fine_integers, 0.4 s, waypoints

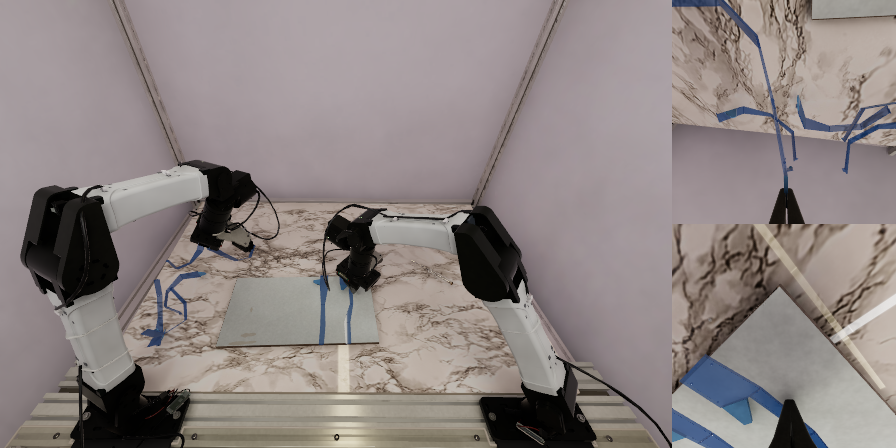R 297 -55 25, 3 5 -100, -65 -75 -6, 0. L 347 342 152, 19 48 -86, -98 6 -19, 1. Camera -160 7 647, 77 -1 -64, 0 -100 2
29689,-5490,2488,-28918,10773,-227,0,34701,34171,15234,-18512,18650,2867,128

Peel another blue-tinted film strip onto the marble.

29128,-6089,-398,-29336,10913,-28,0,37684,38388,12028,-17461,18415,3992,0
